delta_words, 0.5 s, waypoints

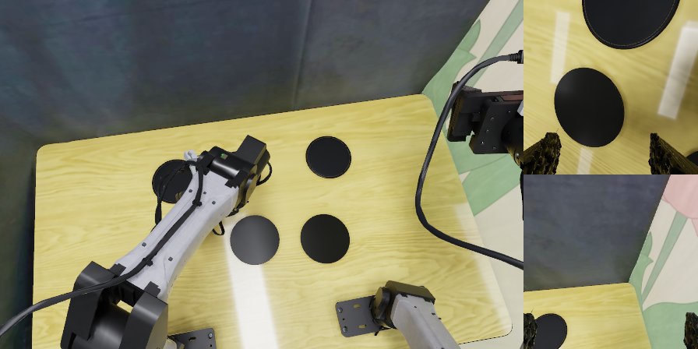R 296 385 251, 7 48 87, 99 -12 -2, 93. L -135 712 177, -47 88 7, 84 42 35, 58. Camera 824, 0 94 34, 100 0 0

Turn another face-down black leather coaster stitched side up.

R right 0 open 1 L left 6 up 2 near 55 tipaway 2 ccw 22 tipright 14 open 12
